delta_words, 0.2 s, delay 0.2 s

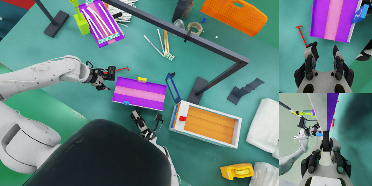R -29 901 110, -49 0 87, 0 100 0, 19. L -171 861 261, 52 85 -1, -1 -1 -100, 48. Camera 982, 0 97 24, 100 0 0

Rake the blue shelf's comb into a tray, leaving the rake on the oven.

R right 8 down 8 near 31 cw 3 close 19 L left 35 down 21 away 39 ccw 5 open 1
